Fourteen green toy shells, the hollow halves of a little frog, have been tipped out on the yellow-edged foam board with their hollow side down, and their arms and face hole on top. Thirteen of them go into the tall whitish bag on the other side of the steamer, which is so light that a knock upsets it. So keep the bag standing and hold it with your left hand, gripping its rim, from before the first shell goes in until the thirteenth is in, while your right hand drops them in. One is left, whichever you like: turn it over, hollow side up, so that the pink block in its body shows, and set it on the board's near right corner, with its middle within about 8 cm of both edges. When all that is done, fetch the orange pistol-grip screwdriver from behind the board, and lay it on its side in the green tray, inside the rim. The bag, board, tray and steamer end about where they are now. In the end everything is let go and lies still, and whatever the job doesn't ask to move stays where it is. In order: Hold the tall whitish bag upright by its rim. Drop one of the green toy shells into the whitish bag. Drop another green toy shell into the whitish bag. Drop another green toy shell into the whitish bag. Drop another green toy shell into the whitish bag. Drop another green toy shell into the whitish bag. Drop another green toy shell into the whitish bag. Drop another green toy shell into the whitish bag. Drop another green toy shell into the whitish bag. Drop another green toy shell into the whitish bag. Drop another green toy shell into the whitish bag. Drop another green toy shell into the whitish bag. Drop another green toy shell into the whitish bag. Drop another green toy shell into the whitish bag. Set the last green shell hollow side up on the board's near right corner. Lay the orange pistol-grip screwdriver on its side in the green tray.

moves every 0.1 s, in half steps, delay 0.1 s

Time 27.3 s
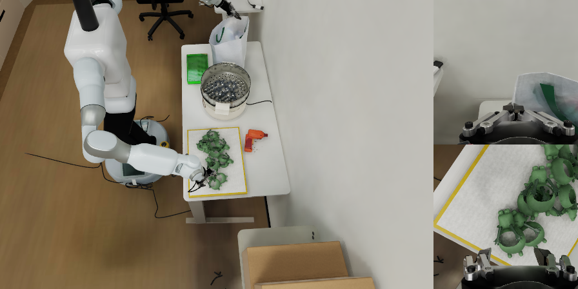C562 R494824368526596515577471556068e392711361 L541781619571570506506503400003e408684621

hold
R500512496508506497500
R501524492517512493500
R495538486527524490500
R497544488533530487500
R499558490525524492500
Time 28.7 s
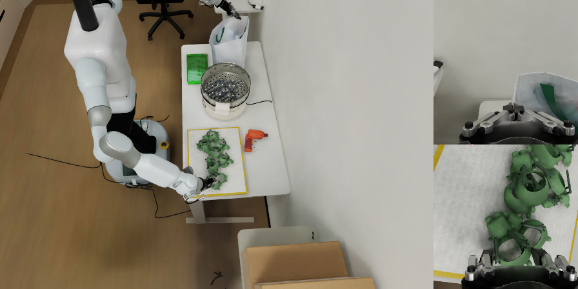C562 R501841370542585532582449528058e400718364 L541781619571570506506503400003e408684621

R498502498500500500460
R494480496498500502460
R488456495
R494412500
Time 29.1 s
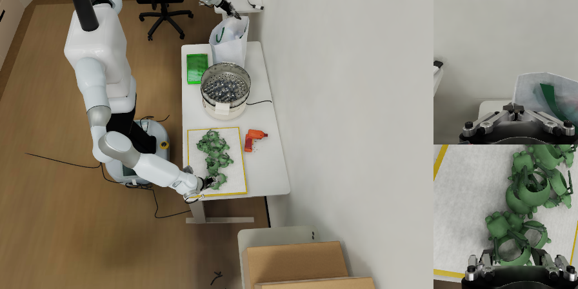C562 R499840370540586531582451529058e398717364 L541781619571570506506503400003e408684621

R496386502
R505388508502502494490
R511402515502502494490
R505444510
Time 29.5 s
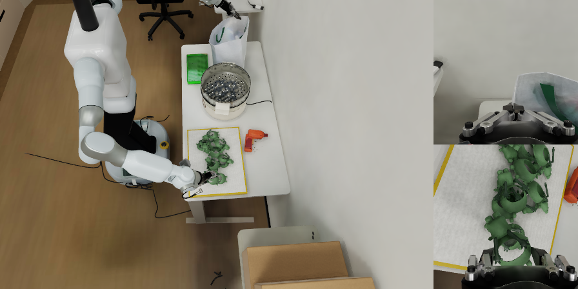C562 R497822372540586531582451529058e388711360 L541781619571570506506503400003e408684621

R508474505
R500496498
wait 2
R504482530
R505466561502502500490
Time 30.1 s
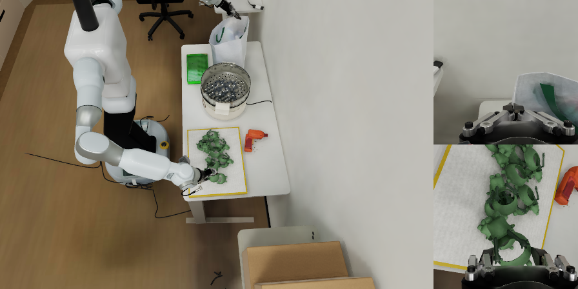C562 R498817373541586530582451528058e385710360 L541781619571570506506503400003e408684621

R512446605510500501490
R512440621514500501490
R515438634518500501490
R513442633520502504490
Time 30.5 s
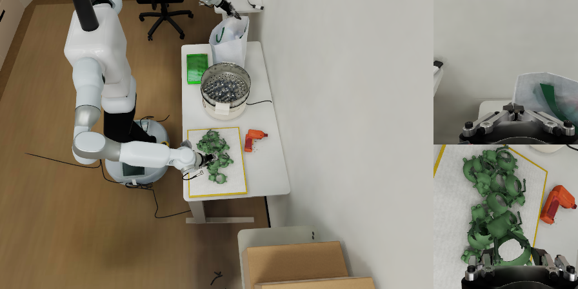C562 R500808392540584536584451523058e384710359 L541781619571570506506503400003e408684621

R513446635522502506490
R513448639522500506490
R513452639524500506490
R513452641526500506490e535518509
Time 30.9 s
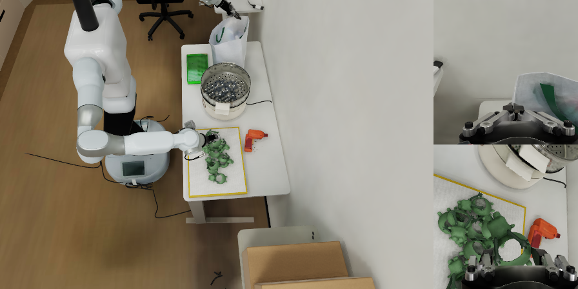C562 R502797419538580547587452512058e388710360 L541781619571570506506503400003e408684621

R511456637526502506490e539522511
R505468641527502508490
R503472641527502510490
R509464641527502508490
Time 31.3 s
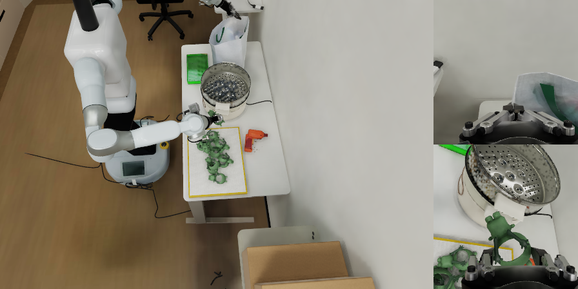C562 R505787448535570562590456498058e398713363 L541781619571570506506503400003e408684621

R507466641527502508490
R505468641529502508490
R505470641529502508490e552540528
R505472641529502508490e553548534
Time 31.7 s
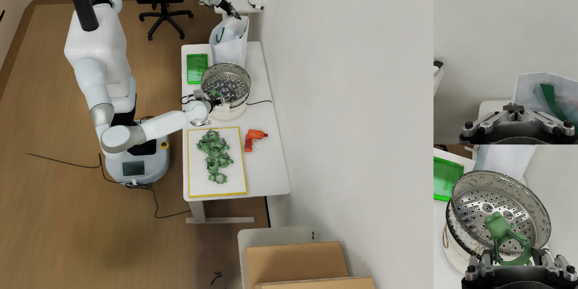C562 R507780472535560572592462488058e406716367 L541781619571570506506503400003e408684621

R502476645531502511490
R500480644529502510490
R505478643529504508490
R505478643529504510490
